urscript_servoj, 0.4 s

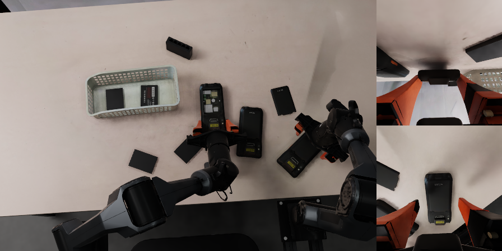R joints -16 88 -34 0 43 33, 200 -356 57, -1 1 -100, -79 -62 0, 85. L joints -74 128 -76 68 47 61, 285 -87 36, 74 -3 -67, 5 100 1, 74. Camera 2 17 1105, 26 -3 -96, -10 -99 0
servoj([-0.2864, 1.5292, -0.5990, 0.0064, 0.7437, 0.5761]) # right
rq_move(39) # right
servoj([-1.2933, 2.2320, -1.3350, 1.1805, 0.8217, 1.0725]) # left
rq_move(66) # left

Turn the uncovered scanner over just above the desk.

rq_move(38) # right
servoj([-1.2967, 2.2554, -1.3345, 1.2047, 0.8152, 1.0265]) # left
rq_move(118) # left
